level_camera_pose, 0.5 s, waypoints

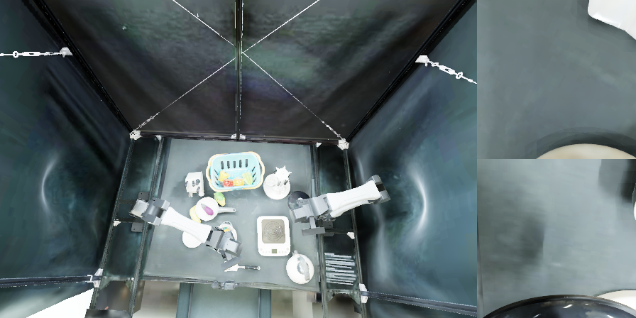R 296 1199 300, -2 98 20, -99 0 -13, 23. L -45 1292 150, 27 96 0, -88 24 -41, 28. Camera 1331, 0 92 39, 100 0 0
R574800325498598520401500487023 L489823288527596500412524459028

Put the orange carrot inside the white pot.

R574800325498598520401500487000 L486815287526597498417521448043
